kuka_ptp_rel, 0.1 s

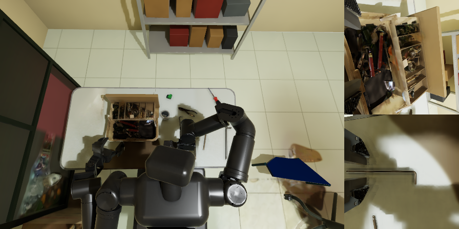R joints 85 -160 -55 -123 -109 54 -35, 213 -80 25, 0 0 -100, 100 -7 0, 23. L joints 58 11 49 -159 31 47 -30, 257 337 179, 76 -21 -61, -25 -97 2, 82. Camera 70 6 1223, 32 -1 -95, 1 -100 1

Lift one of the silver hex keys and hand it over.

R: PTP_REL {A1 0.16, A2 -0.01, A3 0.06, A4 0.13, A5 0.23, A6 -0.08, A7 -0.01}
R: GRIP(19.0)
L: PTP_REL {A1 1.45, A2 1.27, A3 0.22, A4 0.35, A5 1.65, A6 -1.10, A7 1.50}
